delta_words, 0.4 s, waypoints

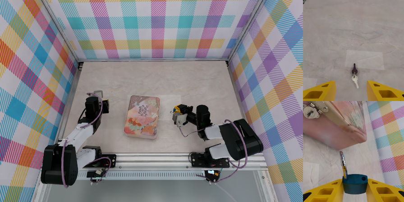R 132 867 439, -72 32 62, 9 -84 54, 24. L -307 847 486, -6 55 84, 100 0 8, 34. Camera 959, -1 87 50, 100 1 0

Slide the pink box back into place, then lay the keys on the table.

R right 24 down 2 away 19 tipnear 10 cw 8 tipleft 11 close 11 L up 23 near 29 tipnear 2 open 1
